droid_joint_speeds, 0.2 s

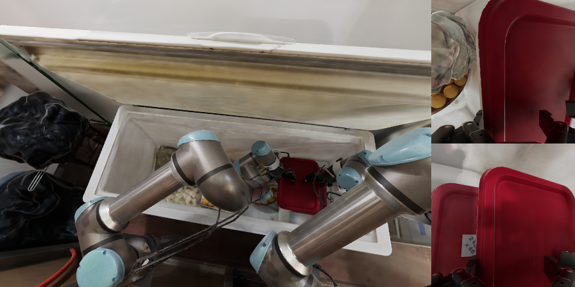R joints 49 -40 114 -138 -82 -44, 419 -436 414, -23 39 -89, 3 92 40, 88. L joints 36 -17 82 -177 -125 -234, 419 -319 398, -29 -58 -76, -2 -79 61, 77. Camera 182 -47 1456, 36 12 -92, 15 -99 -7

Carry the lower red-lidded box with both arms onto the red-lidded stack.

[-0.01, -0.05, -0.01, 0.05, 0.00, -0.01, 0.00, -0.01, 0.00, 0.00, -0.01, 0.00, -0.01, 0.13]
